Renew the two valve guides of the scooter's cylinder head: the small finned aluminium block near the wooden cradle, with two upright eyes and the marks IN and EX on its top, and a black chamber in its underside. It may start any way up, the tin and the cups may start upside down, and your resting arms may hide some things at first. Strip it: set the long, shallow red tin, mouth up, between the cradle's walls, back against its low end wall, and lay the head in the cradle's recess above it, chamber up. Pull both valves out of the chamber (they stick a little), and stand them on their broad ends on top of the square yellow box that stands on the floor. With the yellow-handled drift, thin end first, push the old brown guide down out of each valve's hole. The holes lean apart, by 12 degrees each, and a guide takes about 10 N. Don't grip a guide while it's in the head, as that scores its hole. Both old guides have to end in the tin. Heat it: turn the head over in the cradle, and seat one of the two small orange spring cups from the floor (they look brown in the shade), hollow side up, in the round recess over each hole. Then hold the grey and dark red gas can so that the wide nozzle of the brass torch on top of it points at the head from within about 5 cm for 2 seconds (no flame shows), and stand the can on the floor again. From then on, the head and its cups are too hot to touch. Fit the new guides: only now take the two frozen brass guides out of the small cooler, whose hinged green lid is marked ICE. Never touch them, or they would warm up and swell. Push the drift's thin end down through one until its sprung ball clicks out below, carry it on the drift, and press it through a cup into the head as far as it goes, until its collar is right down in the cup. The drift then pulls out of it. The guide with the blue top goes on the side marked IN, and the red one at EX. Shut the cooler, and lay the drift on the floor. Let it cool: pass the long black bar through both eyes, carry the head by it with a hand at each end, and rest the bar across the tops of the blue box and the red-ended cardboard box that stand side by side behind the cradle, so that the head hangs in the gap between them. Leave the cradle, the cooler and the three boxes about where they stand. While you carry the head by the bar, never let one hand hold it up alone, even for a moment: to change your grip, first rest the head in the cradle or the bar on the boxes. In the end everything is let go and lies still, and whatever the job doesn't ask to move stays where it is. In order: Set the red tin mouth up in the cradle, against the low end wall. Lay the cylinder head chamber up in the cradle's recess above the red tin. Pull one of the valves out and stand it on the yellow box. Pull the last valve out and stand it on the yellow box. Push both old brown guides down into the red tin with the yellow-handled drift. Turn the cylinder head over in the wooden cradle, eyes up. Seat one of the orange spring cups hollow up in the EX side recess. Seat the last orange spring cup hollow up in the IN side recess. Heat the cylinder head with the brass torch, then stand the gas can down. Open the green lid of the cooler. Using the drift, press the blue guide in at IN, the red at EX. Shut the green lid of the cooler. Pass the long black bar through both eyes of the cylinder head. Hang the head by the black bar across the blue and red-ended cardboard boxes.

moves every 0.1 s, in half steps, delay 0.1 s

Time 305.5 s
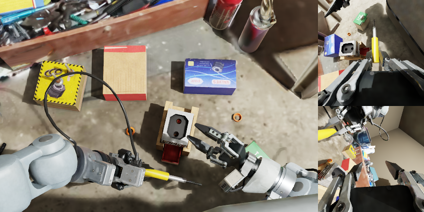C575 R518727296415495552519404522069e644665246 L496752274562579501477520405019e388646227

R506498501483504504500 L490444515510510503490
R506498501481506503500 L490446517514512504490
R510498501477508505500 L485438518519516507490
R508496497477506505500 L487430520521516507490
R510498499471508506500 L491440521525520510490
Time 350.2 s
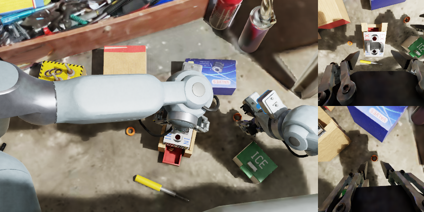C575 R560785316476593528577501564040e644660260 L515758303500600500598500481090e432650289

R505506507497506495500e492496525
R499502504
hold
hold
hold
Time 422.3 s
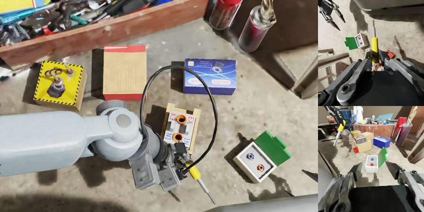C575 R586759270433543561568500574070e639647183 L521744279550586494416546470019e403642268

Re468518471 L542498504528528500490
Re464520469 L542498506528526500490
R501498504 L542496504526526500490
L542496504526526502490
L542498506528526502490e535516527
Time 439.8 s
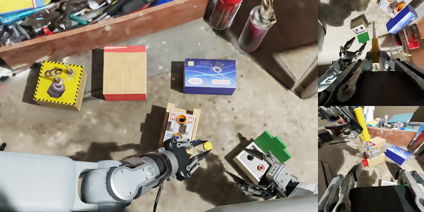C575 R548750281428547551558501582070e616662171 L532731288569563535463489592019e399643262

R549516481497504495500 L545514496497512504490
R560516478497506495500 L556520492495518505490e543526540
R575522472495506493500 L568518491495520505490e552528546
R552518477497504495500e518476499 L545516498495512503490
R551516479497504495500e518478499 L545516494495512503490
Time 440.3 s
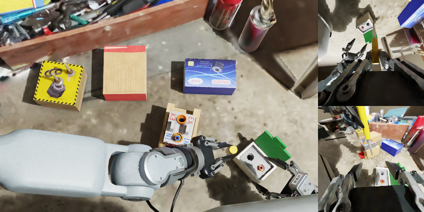C575 R562753277432551553562500579070e619656169 L546734286571566523476491597019e410648273

R558518476497504495500 L556522492495516505490
R573522470495506495500 L570518492495520503490
R551516479496506497500 L544514500497512504490
R551516479497504495500 L542516500497512504490
R556514478497504495500 L551520493495516505490
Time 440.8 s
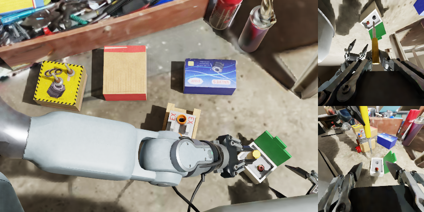C575 R575757272436554554565500576070e622651168 L559738283572569511490495599019e422651282

R564518475495506495500 L555518496495516503490
R552516477497504495500 L544516502497512504490
R530510486 L524512503497506504490
R511504493 L516514504498504502490
R503502496 L512522502498504502490
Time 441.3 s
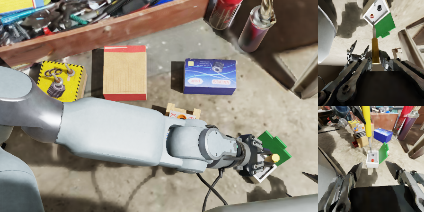C575 R586759269439557555567500574070e623649168 L570741281571571501501498600019e434653288

R501502496 L514524500
L511522495498504502490e513520496
L509518495e509520493
L508516499
L510516497500502502490
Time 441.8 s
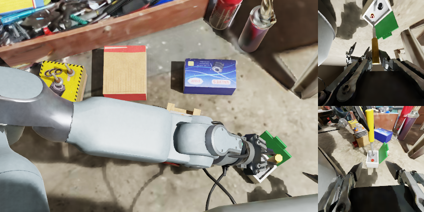C575 R586759269439557555567500574070e623649168 L573745281570571498504499600019e437655289

L509516495
L506514497498502502490
L501512496
L500506498e497512492
L499504496e497510492
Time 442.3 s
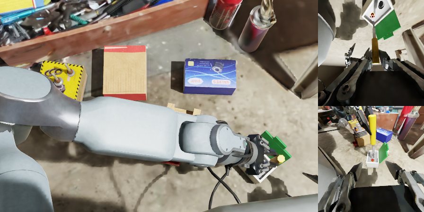C575 R586760268439557555567500574070e623649168 L575747281570572497506499600019e440657289

L498504498
hold
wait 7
L498502498501500504490
L496506497501500508490
L500504498
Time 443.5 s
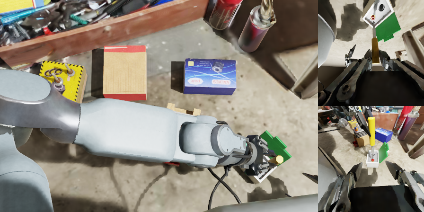C575 R586760268439557555567500574070e623649168 L574748280568574496505500600019e440658288

L502504502
L499508506
L499508504
L500510502e497514490
L502510500e497516490
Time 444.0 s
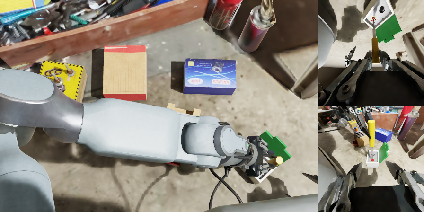C575 R586760268439557555567500574070e623649168 L574750280567574496506500600019e441658288

L500510502
L497506504
L500504502
L500504502
L500504502
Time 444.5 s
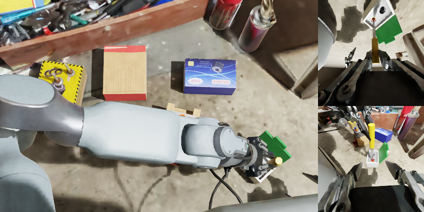C575 R586760268439557555567500574070e623649168 L574751280567574496505500600019e440660287

L500504500
L500504500
L500504500e497512492
L500506500e497514490
L500508502
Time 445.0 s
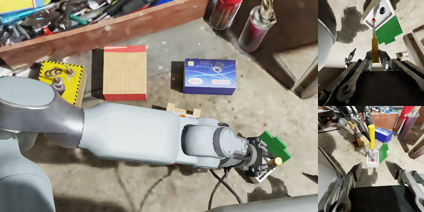C575 R586760268439557555567500574070e623649168 L574752280567574496506500600019e440661286

L499506504
hold
hold
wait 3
L500514500
L500528500
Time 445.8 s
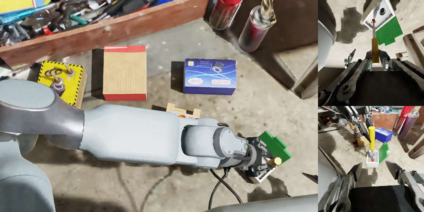C575 R586760268439557555567500574070e623649168 L574753280567574497505500600019e441663286

L498538500
L500538500
L500532500
L498526500e500522484
L498500500e492514487
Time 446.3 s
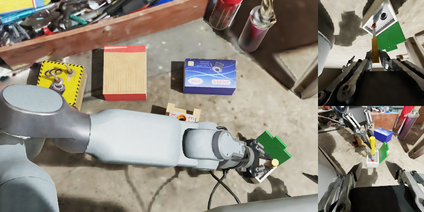C575 R586760268439557555567500574070e623649168 L575761280567574497506499600019e442665284

L498476502
L502460500
L502456500
L502446500
R500498500 L502436502
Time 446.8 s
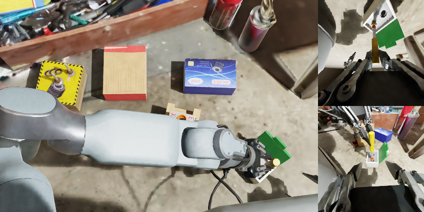C575 R586760268439557555567500574070e623649168 L574754280566575496505500600019e439664283

R474492514500500502500 L488442514500498498490
R447486529501500504500 L470454526498494500490
R436480539505500505500 L459468531496492501490
R438480540505500505500 L457470534496492499490
R438482538505500505500 L448474539496490501490
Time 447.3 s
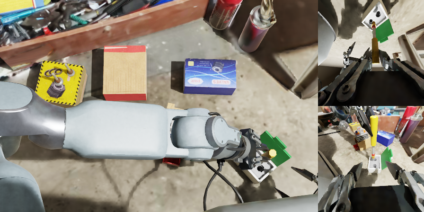C575 R577758273438555556567501574070e621651168 L568745285567575497501503600019e432659284

R436480539505500505500 L443476545496488501490e457450504
R436480539505500505500 L445474543496490501490e459446504
R436480539505500505500 L441476546497492504490
R436480539505500505500 L441476544495490503490
R436480539505500505500 L443474545496488501490
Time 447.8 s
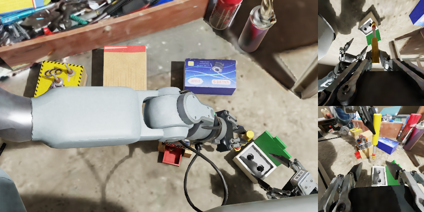C575 R562754281436551557567500574070e617657169 L554740295565576500492507599019e422649283

R436480539505500505500 L441476544496488501490
R438480538503500505500 L442476542496490501490e465454491
R462486525 L466482527498494502490e484462502
R462484527503500505500 L466484529498494502490
R451488531503502505500 L453482532496492501490
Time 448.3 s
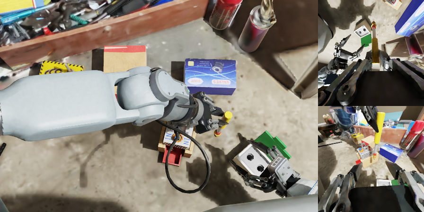C575 R549751288435548559567501574070e613664171 L541735304564577502483512598019e412640279

R436480537505500505500 L439478546495488503490
R438480538505500505500e493530523 L443476548495488503490
R447482535505500505500e501526524 L449478543496490501490e479460491
R452486528 L456482538498492502490e484462496
R462488523 L461488531498494502490
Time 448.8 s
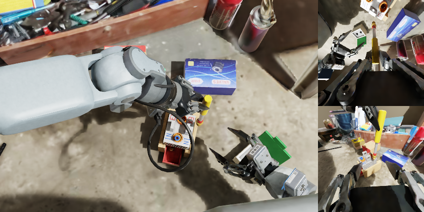C575 R536748295433544560567501574070e610670174 L529731313562578504475516596019e407634276

R473488518504500503500 L473492520
R488492510 L478500515500496502490
R497498504e517500510 L482506512500496502490
Re521498511 L482510510
L485508508498496500490e499486504
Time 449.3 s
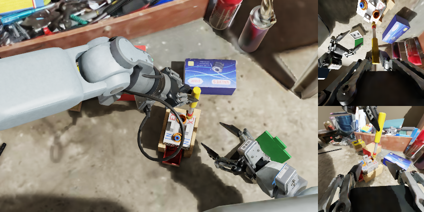C575 R532746298433542561567500574070e610672176 L523730317561579505472516594019e405631275

L487508506e499486504
R501498504 L484508510
R501498504 L487506508500498502490
L491504507
L495502505
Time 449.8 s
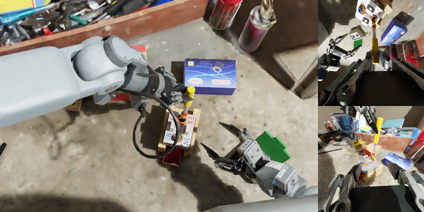C575 R531746298433542561567500574070e611672177 L520732318561579505470518594019e405630275

L497500504
hold
hold
L498510498500498498490
L497518495501498496490
L495520493
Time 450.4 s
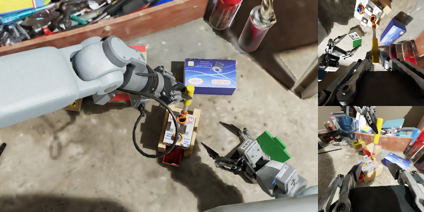C575 R532746298433542561567500574070e611672177 L520733318561579506469517594019e405630275

L495516495
L499514496
L499516494
L501514496
L500508498
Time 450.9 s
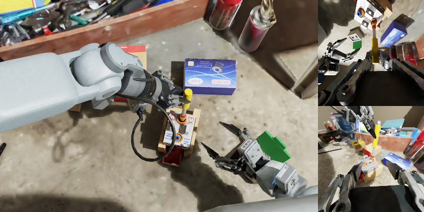C575 R532746298433542561567500574070e611672177 L519737317562578506469518593019e405632274

L500506498
L500506498
L498506498
L498504498
L498504498
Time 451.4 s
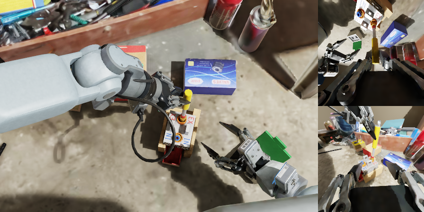C575 R532746298433542561567500574070e611672177 L519738317562578506469518593019e405632275

L500504498
L500506498
L500506500
L498506498
L498506498
L498508498
L497512495
L497514495
L495514495
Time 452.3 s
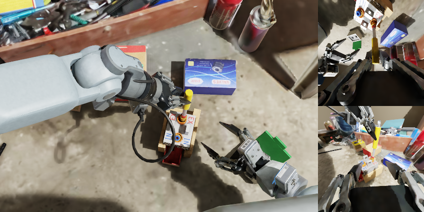C575 R532746298433542561567500574070e611672177 L520738317563578506469518593019e405632275

L495514495
L493514495
L493514495
L493514493
L493514493
L491514495
L491514495
L491514493
L491514493
L491514493
L493514493
L493514493
L493506495
L492498497
L490498497
L490500497
L496498499
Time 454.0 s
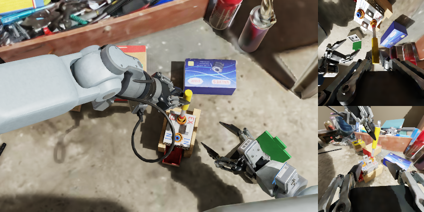C575 R532746298433542561567500574070e611672177 L519738317562578506469518593019e405632275

L498500502
L500502502
L499502504
L502502502
L502502500
L502500498
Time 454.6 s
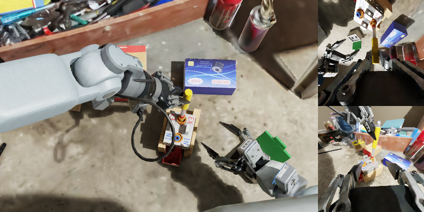C575 R532746298433542561567500574070e611672177 L519738318562578506469518593019e405632275

L503500496
L503500496
L503500494
L501500494
L499500494
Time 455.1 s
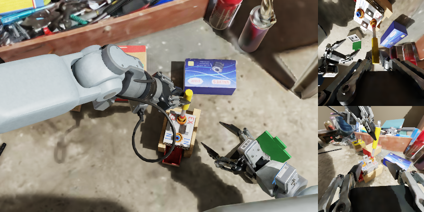C575 R532746298433542561567500574070e611672177 L519738317562578506469518593019e405632275

L497500495
L497500495
L496502497
L496502499
L498504500
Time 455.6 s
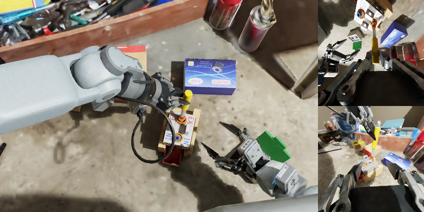C575 R532746298433542561567500574070e611672177 L519738317562578506469518593019e405632274

L500504500
L500510498
L501514496
L498512498
L498506498
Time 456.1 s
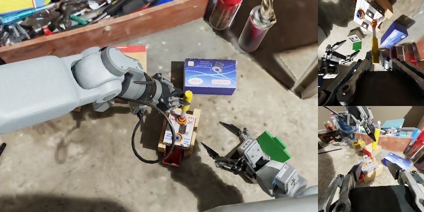C575 R532746298433542561567500574070e611672177 L519739317562578506469518593019e405633275

hold
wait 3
L498508498
L498512498
L498514498
L499516496
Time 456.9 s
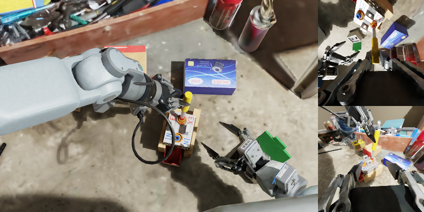C575 R532746298433542561567500574070e611672177 L519741317562578506469518593019e406634275

L497516494
L495514493
L497510495
L497510495
L495510495
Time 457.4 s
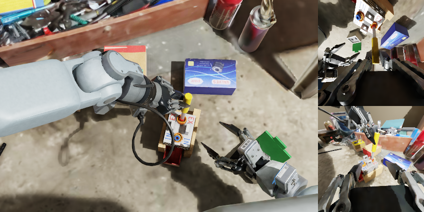C575 R532746298433542561567500574070e611672177 L519742316562578506469518593019e406635275

L495510495
L495510495
L495510495
L495510495
L495510495
L495510495
L495510495
L495510495
L495510495
L495510495
L496504497
L496500499
L498496500
L500492502
L500498500
L500504500
L499510496
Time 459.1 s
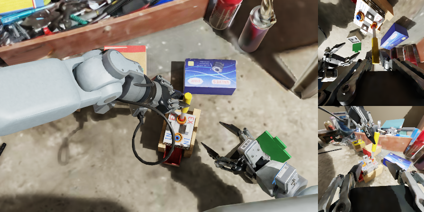C575 R532746298433542561567500574070e611672177 L519742316562578506469518593019e406634275

L497512495
L495510495
L495510495
L495510495
L495510495
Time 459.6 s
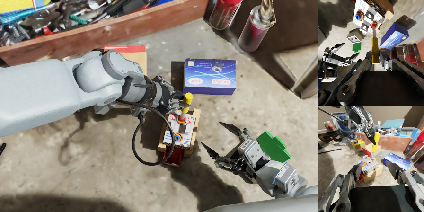C575 R532746298433542561567500574070e611672177 L519742316562578506469518593019e406635275

L495510495
L495510495
L495510495
L495510495
L495510495
L495510495
L495510495
L495510495
L495510495
L495504495
L495500495
L496496497
L498492498
L498498498
L498504498
L499508496
L497512494
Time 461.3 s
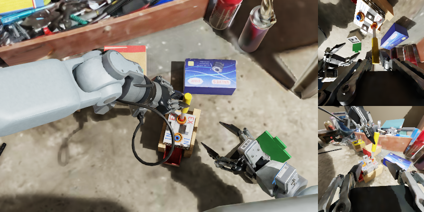C575 R532746298433542561567500574070e611672177 L519742316562578506469518593019e406634275

L497510494
L495510493
L495508493
L495508493
L495510493
L495510493
L495508493
L495508493
L495510493
L495510493
L495508493
L495508493
L495510493
L496504497
L498500500
L500498502
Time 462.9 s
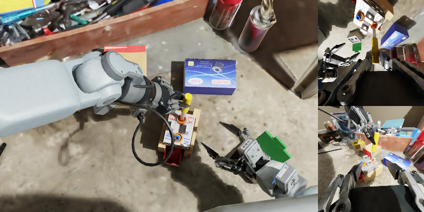C575 R532746298433542561567500574070e611672177 L519742316562578506469518593019e406635275

L501494506
L499498504
L500504502
L498508500
L497510495
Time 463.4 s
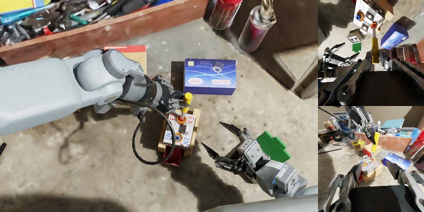C575 R532746298433542561567500574070e611672177 L519742317562578506469518593019e406634275

L495510495
L494510497
L494510497
L495510495
L495510495
L494510497
L494510497
L495510495
L495510495
L495510495
L495510495
L495510495
L495510495
L494504497
L494500497
L494496499
L494492501
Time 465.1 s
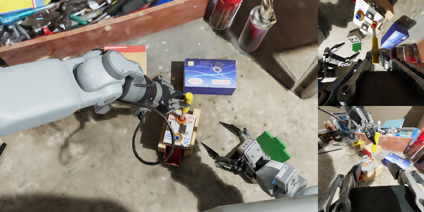C575 R532746298433542561567500574070e611672177 L519742317562578506469518593019e406635275

L496498499
L496506499
L496510497
L495512495
L495510495
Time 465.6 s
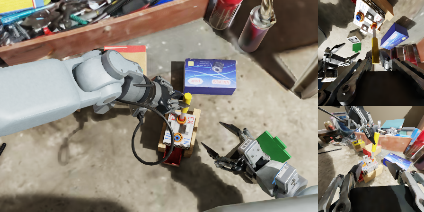C575 R532746298433542561567500574070e611672177 L519742316562578506469518593019e406634275

L495510495
L495510495
L495510495
L495510495
L495510495
L495510495
L495510495
L495510495
L495510495
L495510495
L495510495
L495510495
L496504497
L498500498
L500496500
L504492501
L504498499
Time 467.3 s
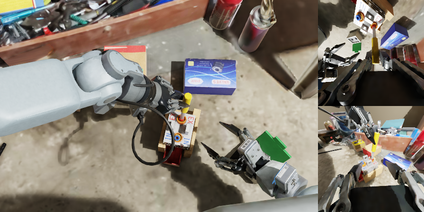C575 R532746298433542561567500574070e611672177 L519742316562578506469518593019e406634275

L502504498
L501508496
L497510494
L497510494
L497510494
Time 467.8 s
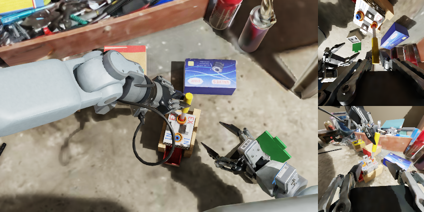C575 R532746298433542561567500574070e611672177 L520742316562578506469517593019e406634275

L497510495
L495510495
L495510493
L495510493
L495510493
L495510493
L495510493
L495510493
L495510493
L495510493
L495510493
L494500497
L496490499
L496482501
L499476504
L503460508
